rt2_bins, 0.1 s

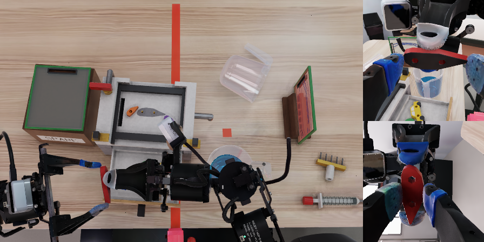R 147 99 255, 5 99 -10, 12 -11 -99, 19. L 138 111 254, 18 -97 13, -98 -19 -7, 57. Camera 44 -13 896, 29 0 -96, -1 -100 0

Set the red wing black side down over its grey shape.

0 128 128 128 128 128 128 228 128 128 128 128 128 128 129
